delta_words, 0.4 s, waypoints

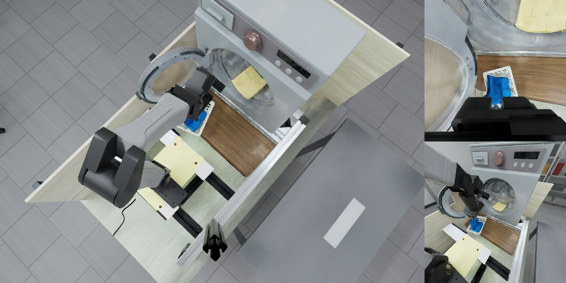R -79 793 280, 4 92 39, 78 21 -59, 0. Camera 928, 0 98 22, 100 0 0

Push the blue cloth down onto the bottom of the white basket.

R down 17 tipaway 1 tipright 1
